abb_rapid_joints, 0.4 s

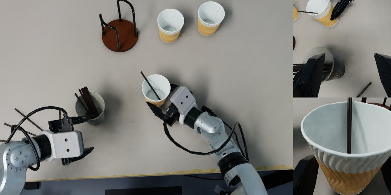R joints -41 -39 46 29 45 -7 26, 379 -44 39, 60 76 -26, 79 -62 0, 62. L joints -14 61 6 -39 -18 32 -62, 246 116 146, 37 -69 -62, -91 -16 -37, 59. Camera 65 -18 939, 32 0 -95, 1 -100 0
T_ROB_R: MoveAbsJ [-41.0,-38.9,46.0,29.3,44.9,-6.8,26.5], vmax, fine, tool0;
T_ROB_R: g_MoveTo 62.1;
T_ROB_L: MoveAbsJ [-13.7,61.3,6.2,-38.7,-18.4,32.4,-62.1], vmax, fine, tool0;
T_ROB_L: g_MoveTo 58.7;

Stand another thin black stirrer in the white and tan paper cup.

T_ROB_R: g_MoveTo 59.3;
T_ROB_L: MoveAbsJ [-34.5,65.8,-17.9,-44.2,-10.0,41.6,-64.2], vmax, fine, tool0;
T_ROB_L: g_MoveTo 49.5;
